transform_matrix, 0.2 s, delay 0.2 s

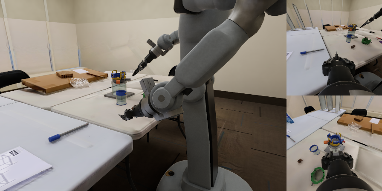R 432 -50 148, 59 38 -71, 53 -85 0, 31. L 185 398 58, 79 -33 -51, -39 -92 0, 13. Camera -246 975 371, 49 -82 -29, -86 -51 0
right matrix: 0.602 0.535 0.593 0.432 0.378 -0.845 0.378 -0.050 0.703 -0.003 -0.711 0.148; gripper: 0.031
left matrix: 0.470 -0.385 0.794 0.185 -0.193 -0.923 -0.333 0.398 0.861 0.003 -0.508 0.058; gripper: 0.013

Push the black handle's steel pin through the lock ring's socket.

right matrix: 0.601 0.534 0.595 0.432 0.378 -0.846 0.377 -0.050 0.704 -0.002 -0.710 0.148; gripper: 0.032
left matrix: 0.536 -0.416 0.735 0.222 -0.246 -0.909 -0.335 0.460 0.808 -0.001 -0.589 0.093; gripper: 0.000
